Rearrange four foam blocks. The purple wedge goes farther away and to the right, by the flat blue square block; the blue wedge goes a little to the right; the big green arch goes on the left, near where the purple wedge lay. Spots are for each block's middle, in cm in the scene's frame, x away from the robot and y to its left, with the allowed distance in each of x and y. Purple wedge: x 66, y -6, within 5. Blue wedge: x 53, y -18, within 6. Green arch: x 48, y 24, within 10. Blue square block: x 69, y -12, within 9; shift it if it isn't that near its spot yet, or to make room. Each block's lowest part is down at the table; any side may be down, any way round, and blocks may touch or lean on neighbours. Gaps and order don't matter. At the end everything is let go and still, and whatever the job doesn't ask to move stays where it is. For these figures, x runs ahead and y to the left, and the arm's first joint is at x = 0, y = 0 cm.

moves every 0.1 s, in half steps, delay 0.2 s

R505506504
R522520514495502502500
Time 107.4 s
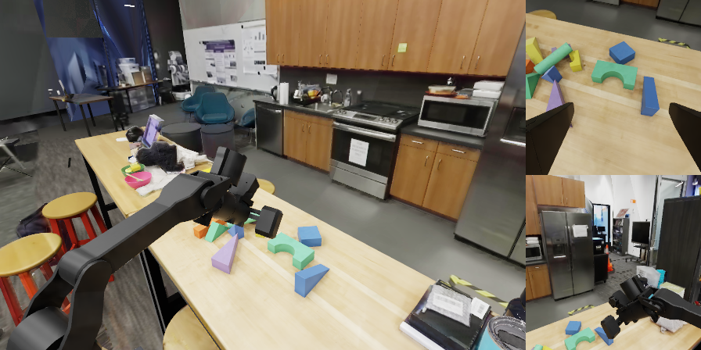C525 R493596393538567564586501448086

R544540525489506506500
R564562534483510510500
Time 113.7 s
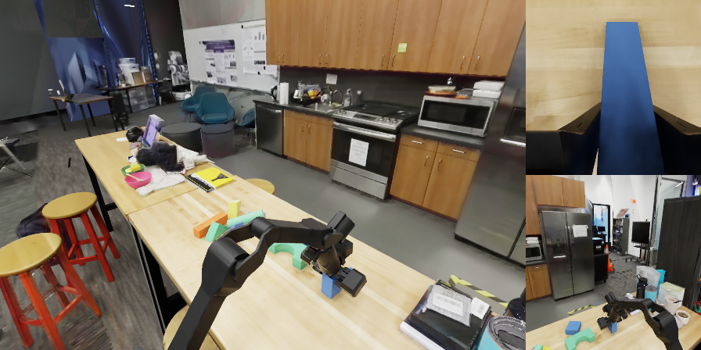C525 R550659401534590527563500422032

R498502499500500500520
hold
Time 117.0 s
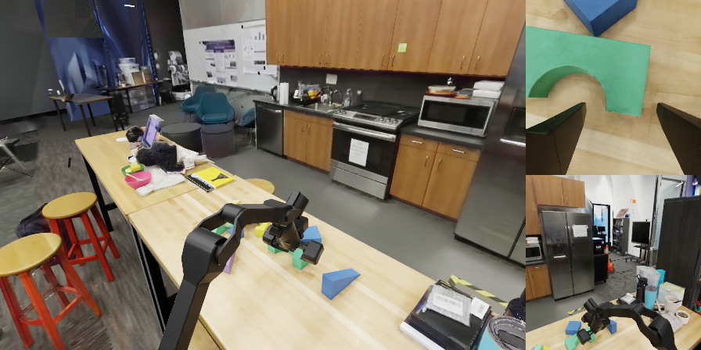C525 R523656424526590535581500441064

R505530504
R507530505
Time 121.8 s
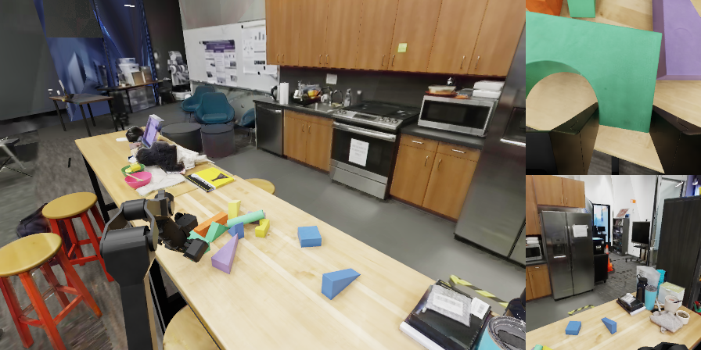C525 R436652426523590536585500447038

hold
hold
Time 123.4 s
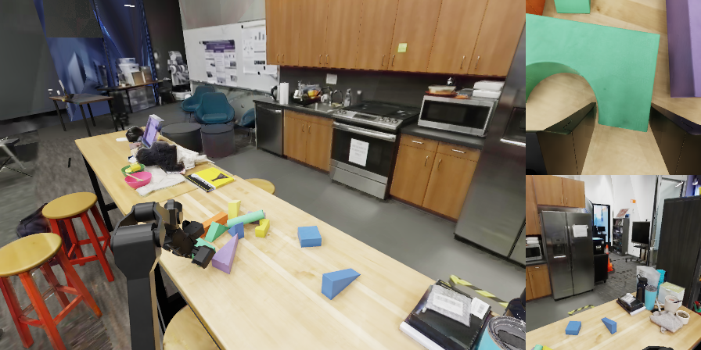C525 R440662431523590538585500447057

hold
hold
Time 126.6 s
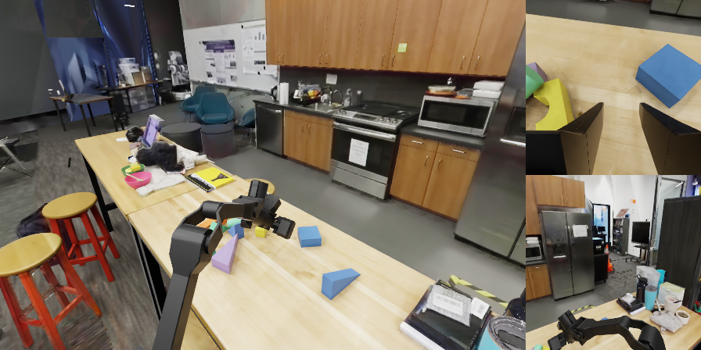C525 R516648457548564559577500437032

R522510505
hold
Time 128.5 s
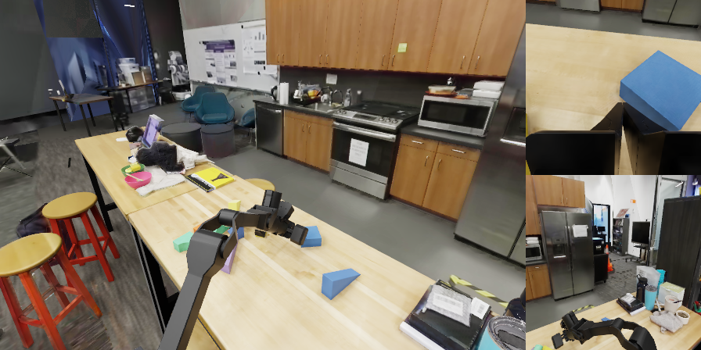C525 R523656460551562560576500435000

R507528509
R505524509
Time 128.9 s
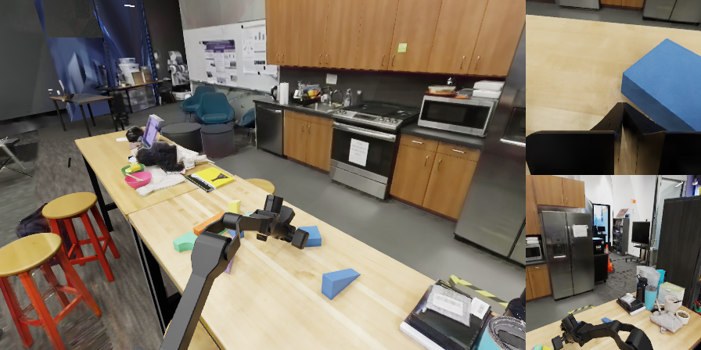C525 R524661461551562560576500435000

R533498499
R530500500
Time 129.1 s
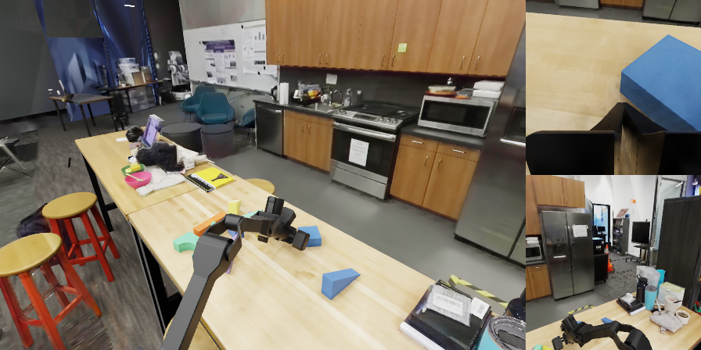C525 R526661461551562560575501434000

R529502499
R518496499
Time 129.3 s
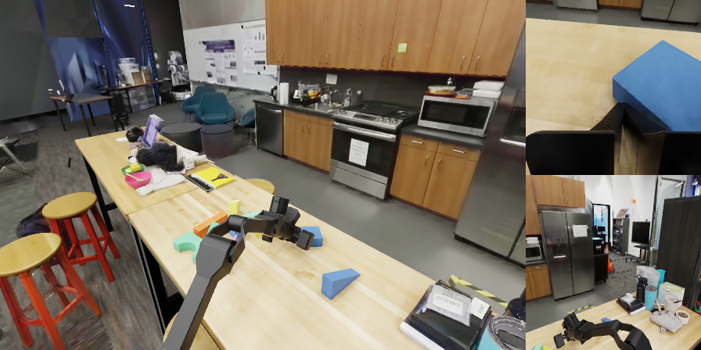C525 R530661461551562559575501434000

R519498497
R526500496
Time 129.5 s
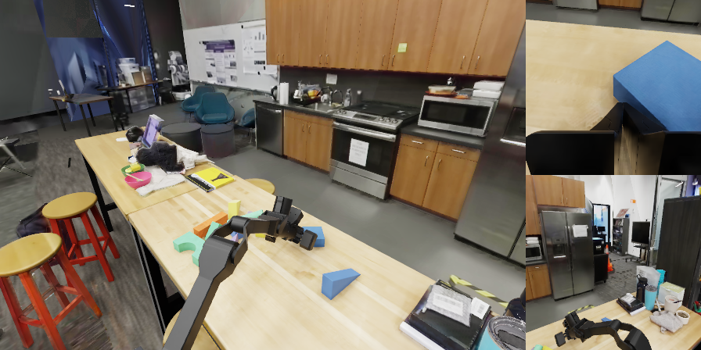C525 R532661461551562560576501434000

R531498498499500497500
R524498499
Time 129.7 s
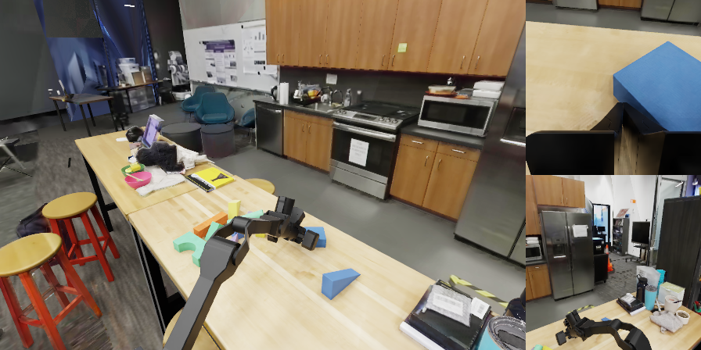C525 R535661461551562560576501435000

R521500496
R525498493
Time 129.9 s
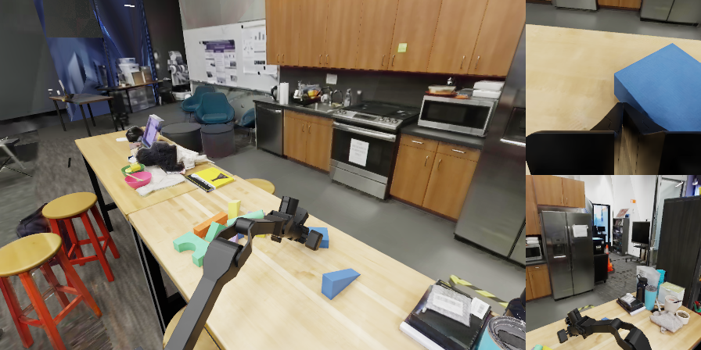C525 R537661460551562559576500435000

R530500491
R532500492
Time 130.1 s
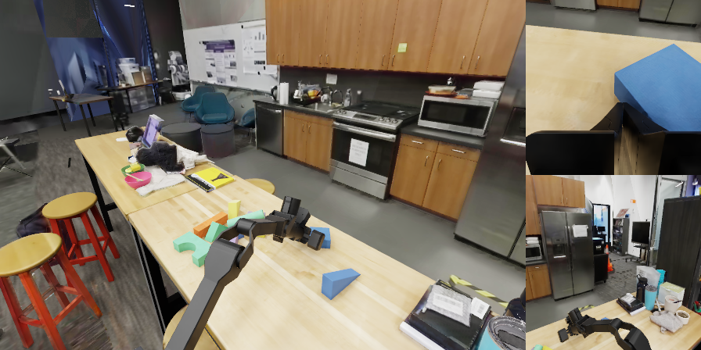C525 R538661460551562559576500435000

R531498494
R519498495
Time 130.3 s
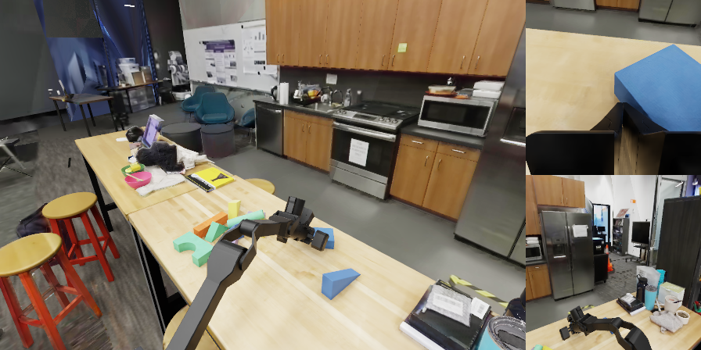C525 R542661459552562559575500434000

R518498494
R520500493
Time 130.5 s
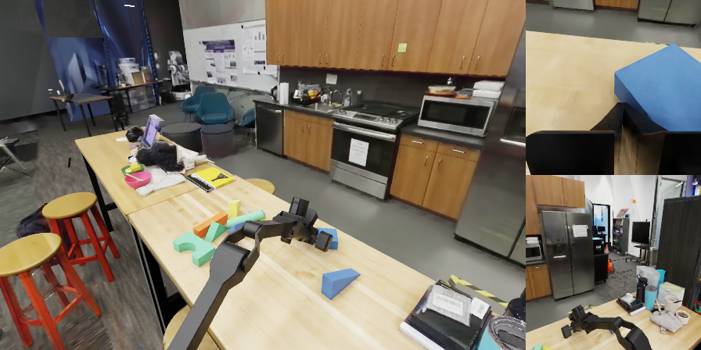C525 R544661458552562559575500434000

R527500492
R524502489
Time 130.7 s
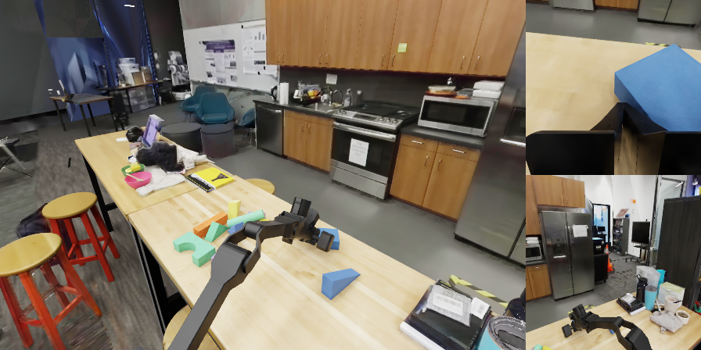C525 R546661458551562559576500435000

R523500488
R524498489
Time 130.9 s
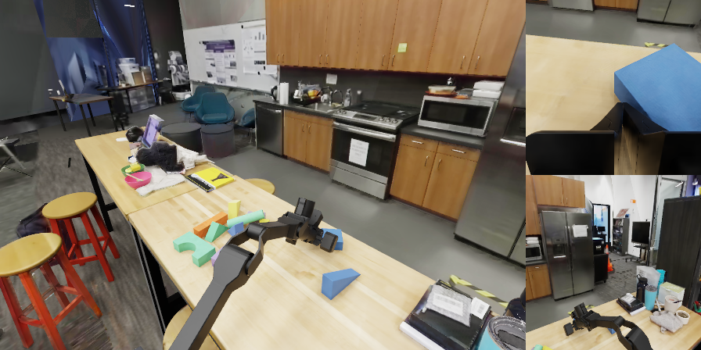C525 R549661457552562559575500434000

R524502489
R528498486
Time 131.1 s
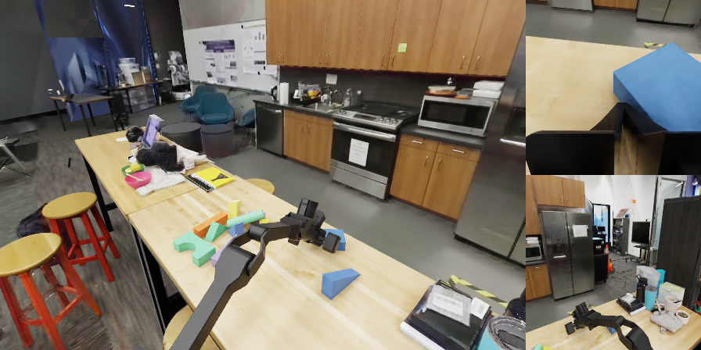C525 R551661456551562559576500435000

R528502486
R518500493
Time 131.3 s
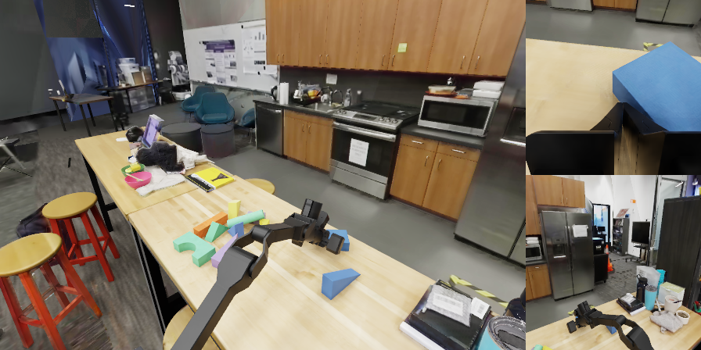C525 R554661454551562559575500434000

R494466489
R472426484
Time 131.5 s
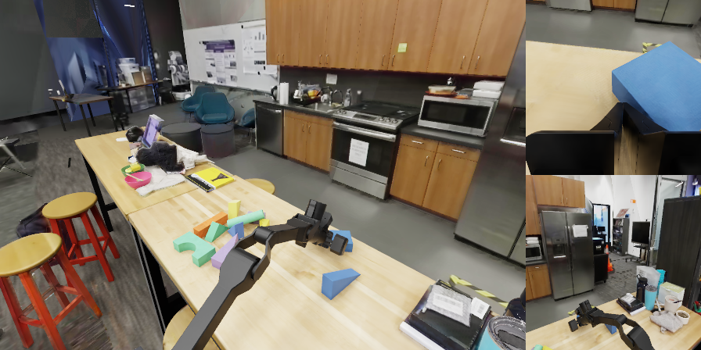C525 R556661453551562559575500434000

R452420495497498501540
R434436513497496503540
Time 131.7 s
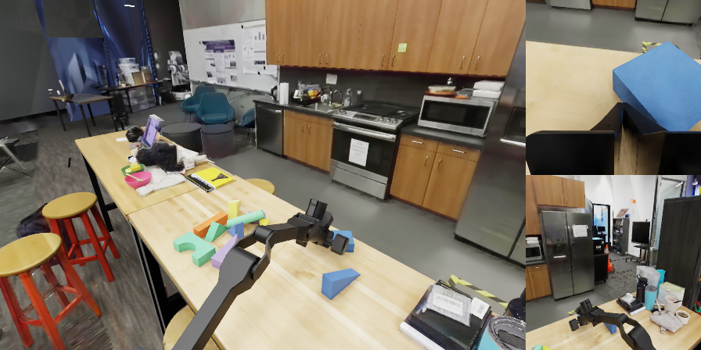C525 R552652452551562560576500435004

R426448520494494504540
R427446519493496506540
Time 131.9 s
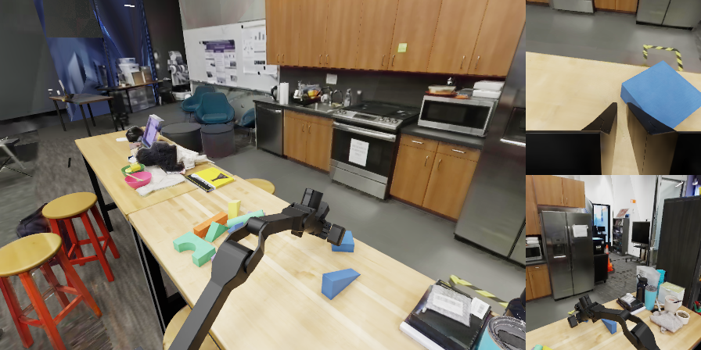C525 R547648453550563559577500436030

R458464510497498503538
R488488502500500500526
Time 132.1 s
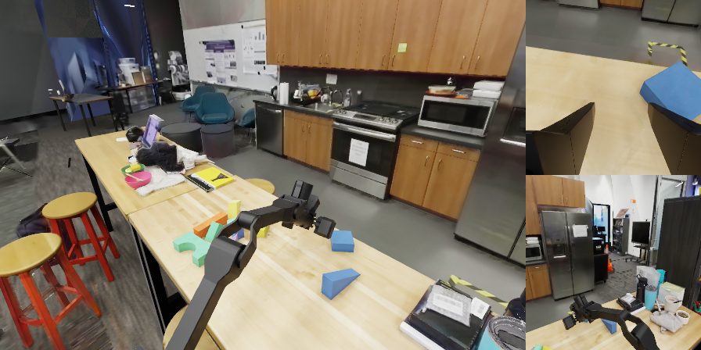C525 R539643456547566559578500438060

R505504498
R503502497
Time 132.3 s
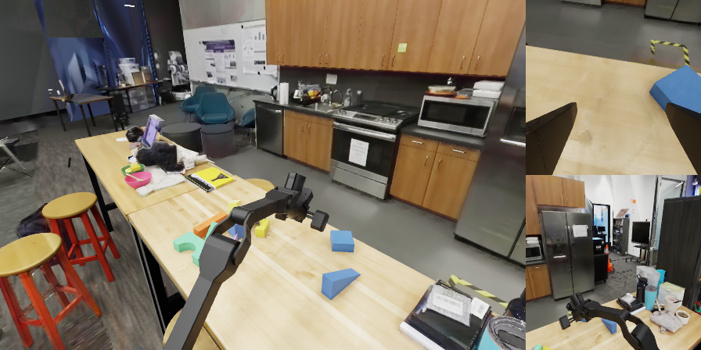C525 R537640456547566559578500438087

hold
hold
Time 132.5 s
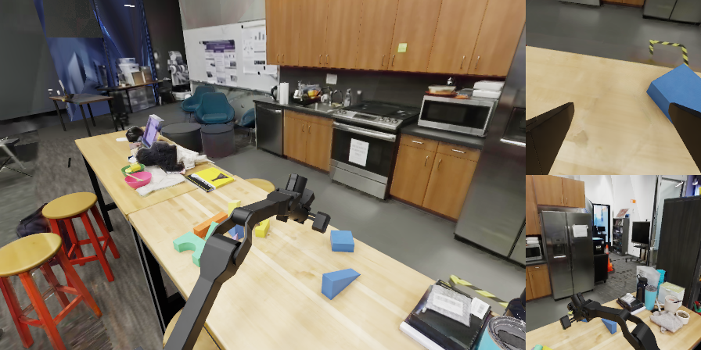C525 R538641456547566559578500438086

hold
hold
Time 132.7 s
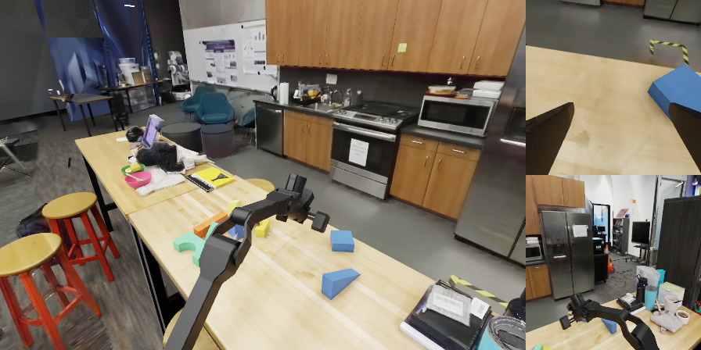C525 R538641456547566559578500438086

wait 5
R491502501499498502500
R471502501498498504500
R438506502495496507500
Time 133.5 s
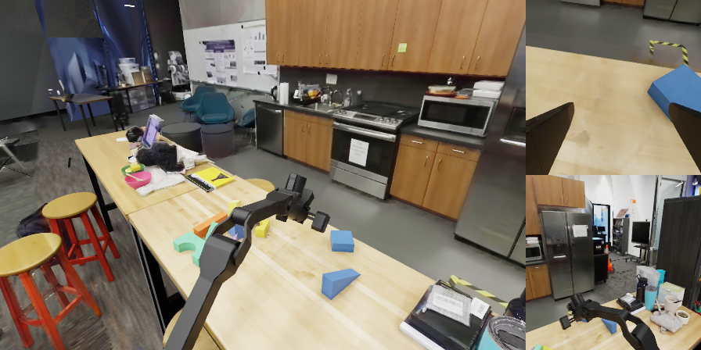C525 R537641456547566559578500438086

R404510500492492508500
R381512494492492509500
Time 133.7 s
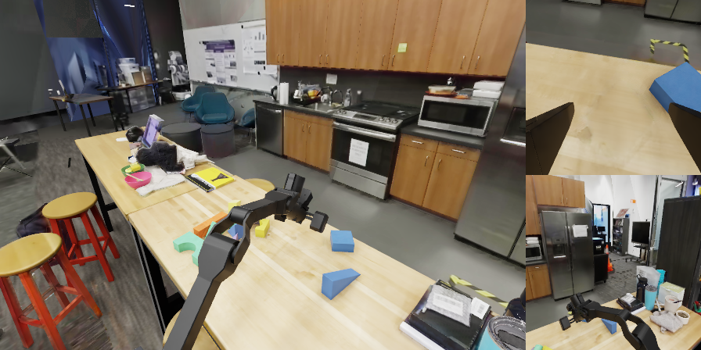C525 R529641456544568558580500440086

R364518483491490511500
R352520469488490512500
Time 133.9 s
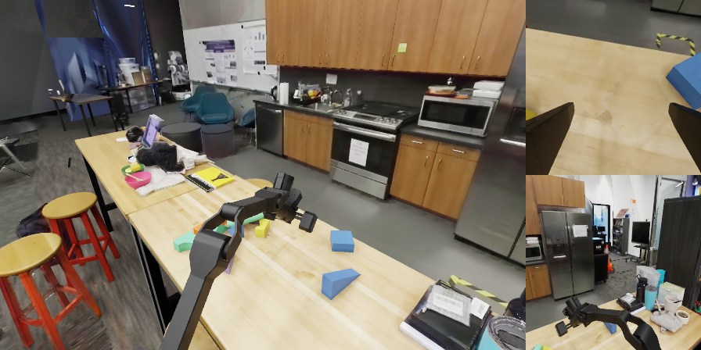C525 R520642455541571558581501441086

R348524454486490512500
R350526440487490510500
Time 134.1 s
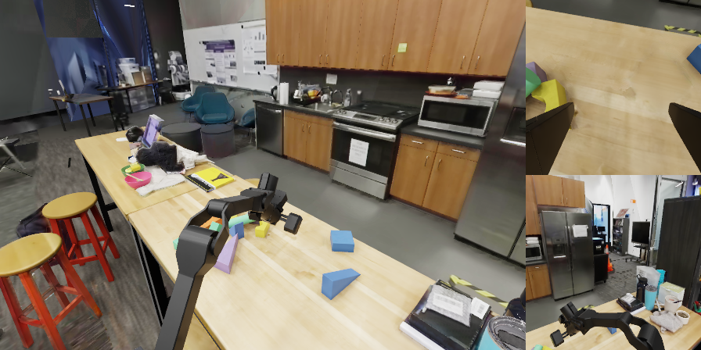C525 R506643453536574556583502444086

R357530428486490507500
R372532419486490507500
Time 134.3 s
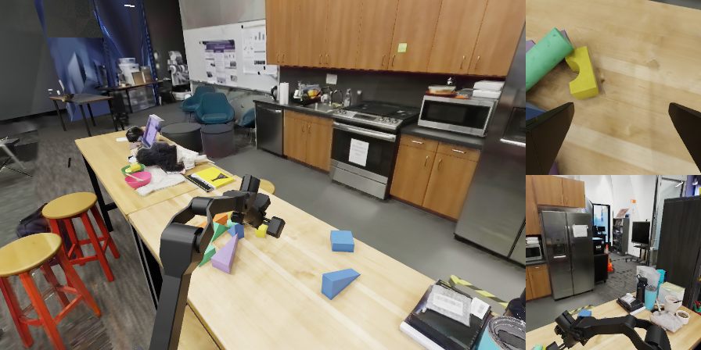C525 R490645447532578554585502447086

R388530415487490505500
R407528417489492504500
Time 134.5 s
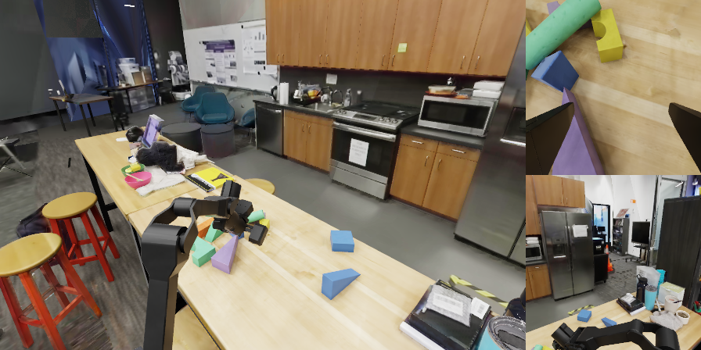C525 R477648438528581551587501450086

R429526428490494502500
R450520444493496501500
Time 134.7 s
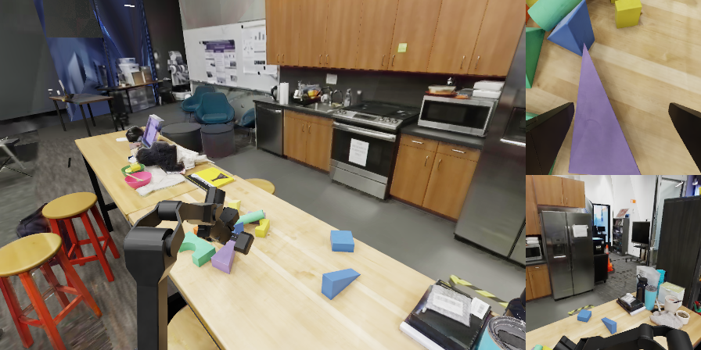C525 R467650430525584549588500453086

R471510466
R489504484
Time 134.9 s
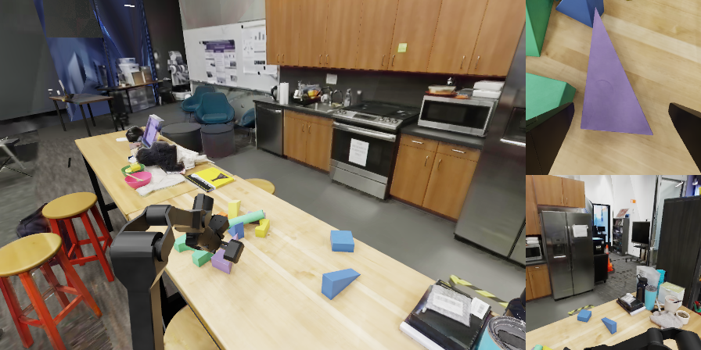C525 R462652424524585547589500455086

hold
hold
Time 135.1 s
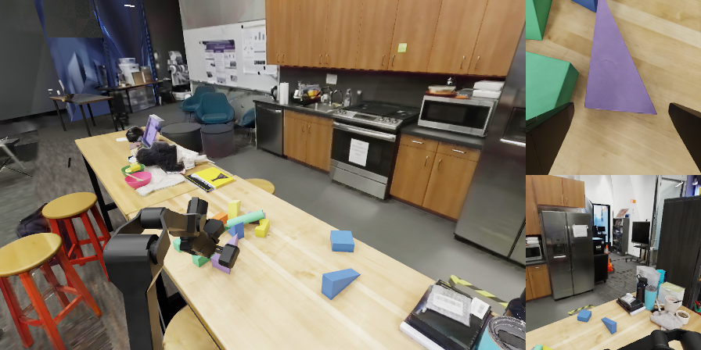C525 R460653422524585547589499455086

hold
hold
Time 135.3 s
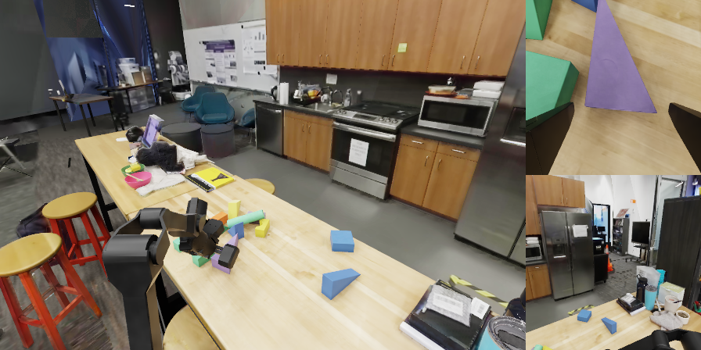C525 R460652422524585547589500455086

hold
R501514503
R504524506
R503530508499498502500
R501530507
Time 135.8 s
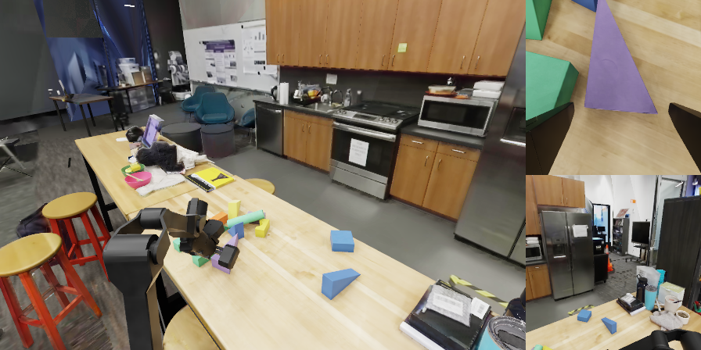C525 R461655423524585547589500454086

R501530507
R502530505
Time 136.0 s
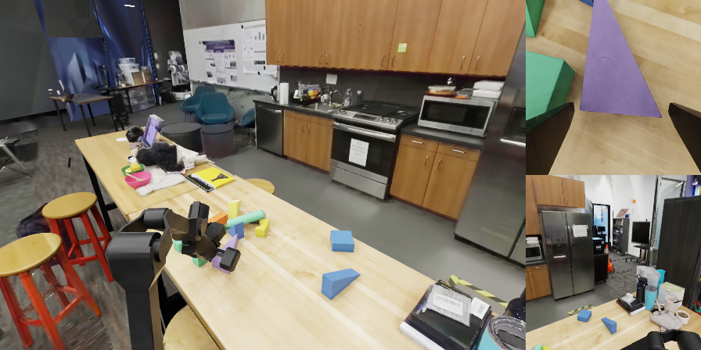C525 R461658423523585547589501455086

R504528506
R503518503498500499460
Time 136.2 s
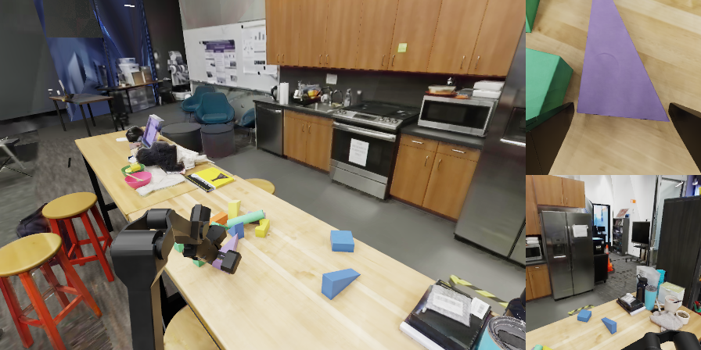C525 R461660424523585547589500455086

R501504503500500500460
R499500502500500500460
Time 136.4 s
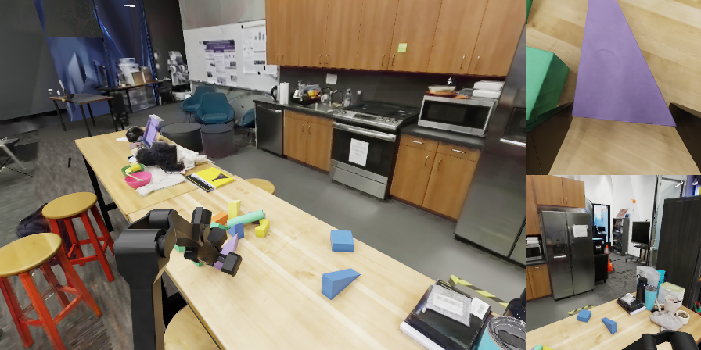C525 R461663424523585547589500455073

R501502498500500500460
R497500501500500500460
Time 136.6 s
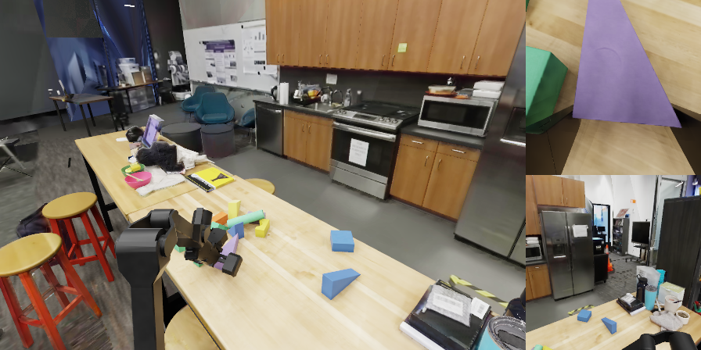C525 R461663424523585547589500455070

R498500499500500500460
R497476497
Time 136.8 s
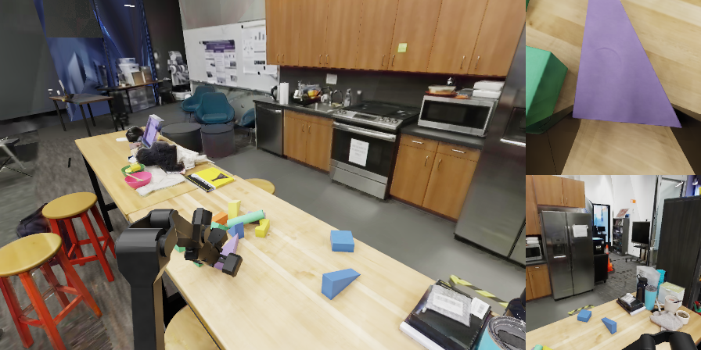C525 R461663424523585547589500455070

R496456489
R525442498500502500490
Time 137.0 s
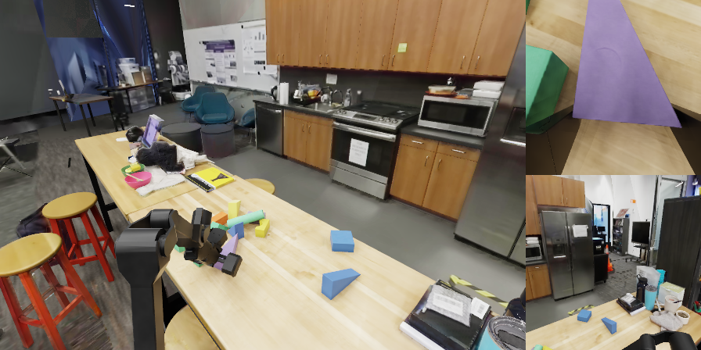C525 R461660423523585546589500455070

R556444507
R574444510500506500490
